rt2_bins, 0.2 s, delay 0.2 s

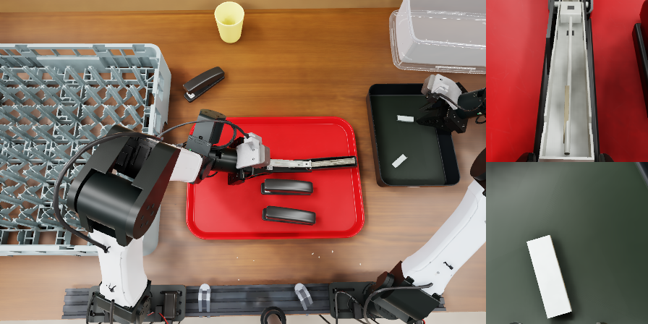R 418 -422 38, 18 49 -85, 91 -42 -5, 33. L 300 -31 16, -1 -89 -46, -100 1 1, 29. Camera 64 30 785, 31 0 -95, -2 -100 0

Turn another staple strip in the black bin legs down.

0 124 129 127 128 132 136 169 128 128 128 128 128 128 255
